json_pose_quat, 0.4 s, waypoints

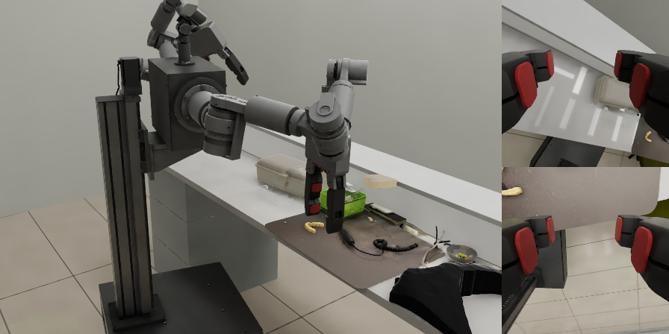R 378 -425 141, 0 0 -100, 4 -100 0, 106. L 410 502 378, 56 0 -83, 49 -81 33, 106. Base. Camera -341 -1734 848, 33 88 -34, 94 -35 0
{"right": {"position": [0.378, -0.425, 0.141], "rotation": [0.002, -1.000, -0.018, 0.002], "gripper": 0.106}, "left": {"position": [0.410, 0.502, 0.378], "rotation": [0.091, 0.908, 0.298, 0.279], "gripper": 0.106}, "base": [0.000, 0.000, 0.000]}

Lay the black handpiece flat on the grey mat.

{"right": {"position": [0.438, -0.408, 0.134], "rotation": [0.007, -0.982, 0.189, -0.027]}, "base": [0.000, 0.000, 0.001]}
